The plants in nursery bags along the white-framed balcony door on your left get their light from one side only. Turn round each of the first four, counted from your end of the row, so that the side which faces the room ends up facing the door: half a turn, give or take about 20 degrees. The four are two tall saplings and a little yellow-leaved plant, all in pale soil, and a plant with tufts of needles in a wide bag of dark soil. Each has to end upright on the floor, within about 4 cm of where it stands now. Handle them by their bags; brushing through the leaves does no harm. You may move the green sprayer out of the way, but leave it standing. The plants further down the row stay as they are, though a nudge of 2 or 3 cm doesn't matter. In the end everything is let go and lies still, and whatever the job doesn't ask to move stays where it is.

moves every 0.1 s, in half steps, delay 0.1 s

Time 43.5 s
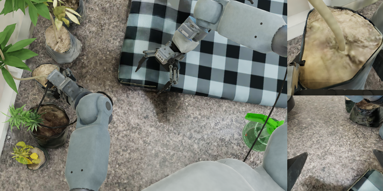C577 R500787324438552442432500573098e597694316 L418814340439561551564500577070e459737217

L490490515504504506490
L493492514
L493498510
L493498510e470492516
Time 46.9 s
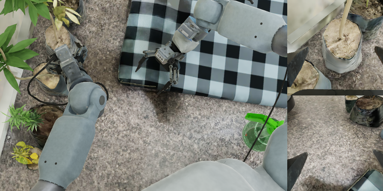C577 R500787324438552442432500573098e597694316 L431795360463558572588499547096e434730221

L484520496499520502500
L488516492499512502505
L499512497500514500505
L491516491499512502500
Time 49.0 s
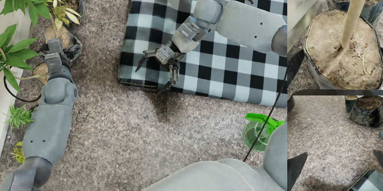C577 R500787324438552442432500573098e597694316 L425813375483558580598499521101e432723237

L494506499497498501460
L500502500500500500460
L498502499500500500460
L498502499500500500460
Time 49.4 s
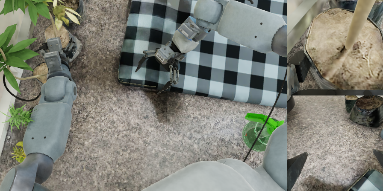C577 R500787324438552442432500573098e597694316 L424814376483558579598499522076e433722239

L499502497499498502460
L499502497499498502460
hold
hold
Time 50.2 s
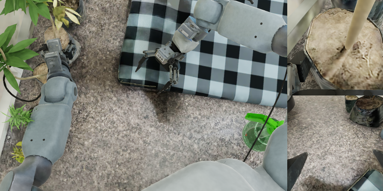C577 R500787324438552442432500573098e597694316 L423814373481561577597501523075e432723237

L508448524508502497490
L511458528508502497490e488492505
L504470522505500498490
L498470521506500501490
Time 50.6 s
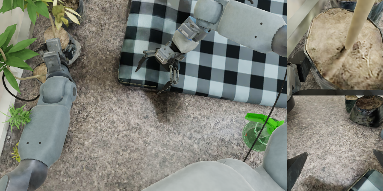C577 R500787324438552442432500573098e597694316 L424811372482561577597501522075e429722235

L499468524507500499490
L500470522507502499490
L502470523507502499490
L499468524507500499490
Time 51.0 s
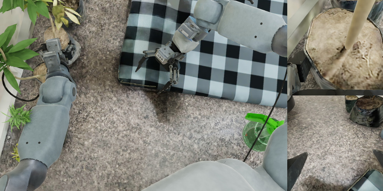C577 R500787324438552442432500573098e597694316 L424811372482562577598501522075e429722234

L499468524507500499490
L499468524507500499490
L523470512507502499490
L546470498507504499490
L566474488507516499490
L572476485507526499490
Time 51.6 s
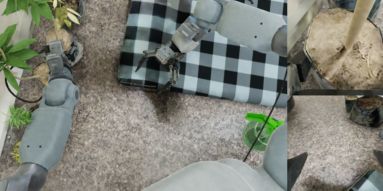C577 R500787324438552442432500573098e597694316 L429811370484561578598501520075e427723231

L563472478507528499490
L557472470505528498490
L555474474505526498490
L555472471505526498490
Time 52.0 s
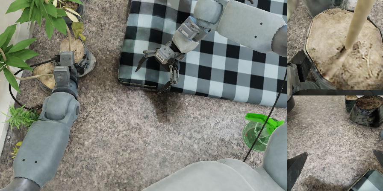C577 R500787324438552442432500573098e597694316 L440811361499561579600501501075e421722223

L553470466506528496490
L545472469508526497490
L541474467508526497490
L544472462506528496490
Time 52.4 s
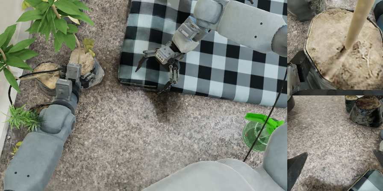C577 R500787324438552442432500573098e597694316 L448811350514561578598500482075e415720216

L538472468505524498490
L539472466505526498490
L546470462506530496490e480488472
L538472468506524496490e486492475
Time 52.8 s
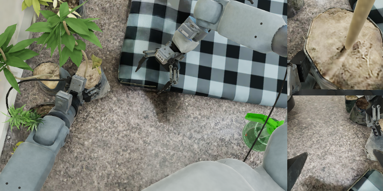C577 R500787324438552442432500573098e597694316 L457811337532562572591500459075e409716210

L536470469507522495490
L540470464508528497490
L539474466506524496490
L539472466504524496490
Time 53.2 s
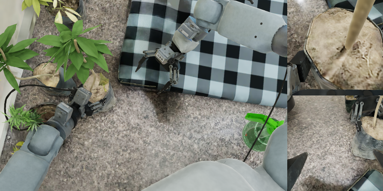C577 R500787324438552442432500573098e597694316 L462811327543561566584500446075e406714206

L541470462506528496490
L538472468506526496490
L539474466506526496490
L542474461506528496490
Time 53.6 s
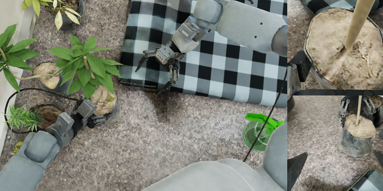C577 R500787324438552442432500573098e597694316 L469811316555561557573499431075e403711204

L539474466504524496490e496496491
L538476463504524496490e497498492
L540476460504526496490
L538478465504524496490
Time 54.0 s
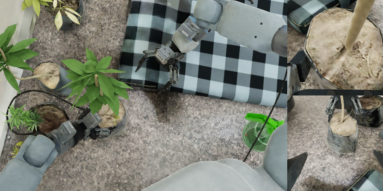C577 R500787324438552442432500573098e597694316 L476810303566561544556499417075e401709203

L538482468504524496490
L534482472506522496490
L529484477504518496490
L525484481504514496490
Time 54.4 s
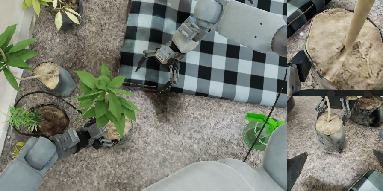C577 R500787324438552442432500573098e597694316 L481811295572561535544499410075e401709204

L520484492504510496490
L513490504504504497490
L509496513
L510490516
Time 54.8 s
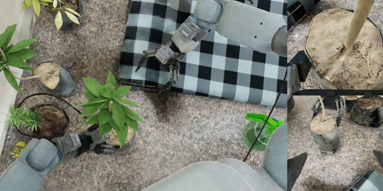C577 R500787324438552442432500573098e597694316 L483812291573561531539499408075e401709204

L512490513503502495490
L512494513503502495490e513514502
L511494514e512512499
L508494515504498496490
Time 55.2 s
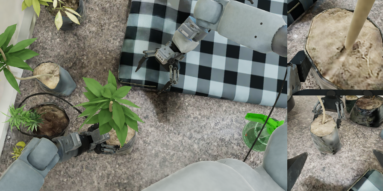C577 R500787324438552442432500573098e597694316 L483814292574560530538499408075e402710204

L508500511
L506500510
L505500507
L503500504
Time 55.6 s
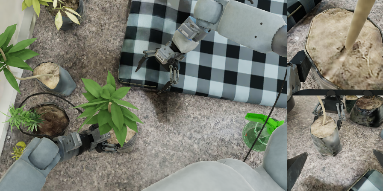C577 R500787324438552442432500573098e597694316 L484814293575559531539500408075e403711205

L503498504
L503498504
L503500504
L503500504
L503498504
L503498504
R484514479501488498500 L503500504500500500522
R470528458504478497500 L503500504500500500522
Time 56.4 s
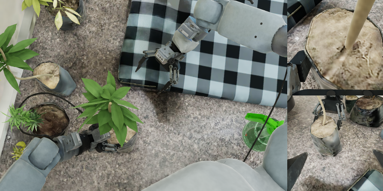C577 R499788322440553441430500571098e595695317 L484814293575559531539500408077e403712205

R470520467503482499500 L501498503500500500519
R475522470501482498500 L499498502500500500506
R472532462504476497500
R472520466503482499500
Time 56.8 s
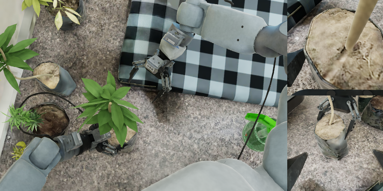C577 R493794313451555433419500559098e586698318 L484814293575559531539500408096e403711204

R479516476503486499500 L477480493
R481524475504484497500 L455464482
R471524463503480499500 L445458481
R473524464503480499500 L453456477501494498500
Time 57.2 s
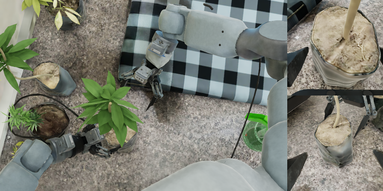C577 R488798307460557428413499549098e576701319 L477809290574559531539500408096e399706200

R474526467504480497500 L455456469501488498500
R474524467504482497500 L459462462501488498500
R484514483501490498500 L468466453502482496500
R496504498 L468468448503474495500
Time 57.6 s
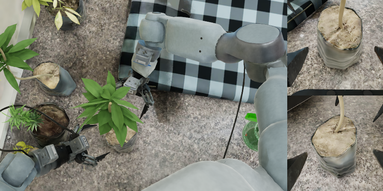C577 R483802301468558425408500539098e568704319 L468802284572558538547501412096e394699190

R504502506 L479478447500478496500
L483478449500478496500e497462434
Re496490509 L479470447502472496500e497454429
Re496488509 L481480453499478497500
